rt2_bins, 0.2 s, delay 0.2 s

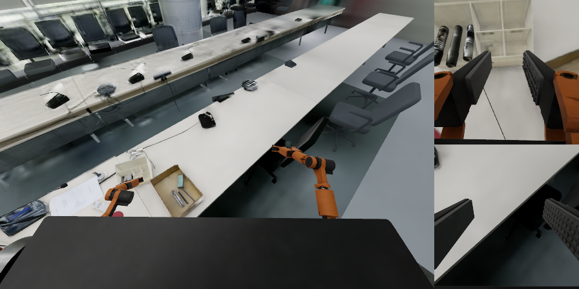R 625 -395 297, 76 1 -65, -2 -100 -3, 73. L 456 523 146, 57 17 -80, 30 -95 2, 36. Base. Camera 58 0 1043, 61 0 -79, 1 -100 0

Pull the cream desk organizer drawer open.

0 128 128 128 128 128 128 0 121 137 116 128 133 134 163 128 128 128
